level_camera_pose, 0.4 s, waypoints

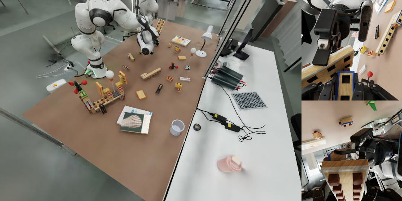R 72 618 1278, 23 14 96, -93 -28 26, 64. L 71 659 1285, 46 9 -88, -35 93 -9, 32. Camera 860, 5 80 60, 100 -6 0
R518654570523514596407472526064 L518665571546509412465593491032

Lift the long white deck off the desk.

R518654569522514596407472526023 L518665571546508412465593490000
